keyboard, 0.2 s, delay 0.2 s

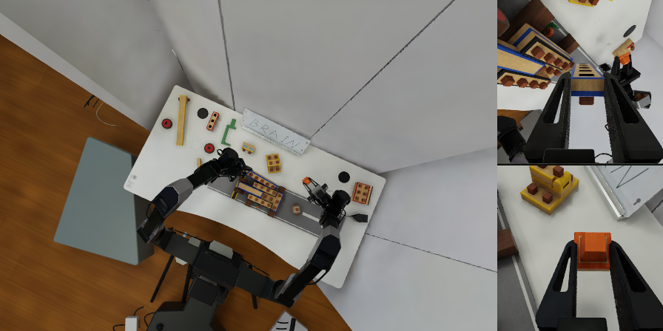R 280 1323 62, -55 41 73, 76 -12 63, 31. L -1 1264 107, 71 71 -2, 59 -58 56, 31. Camera 1430, 0 99 11, 100 0 0

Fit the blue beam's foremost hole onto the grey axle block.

R> d14 f13 w1 k2 e2 x30 L> x31
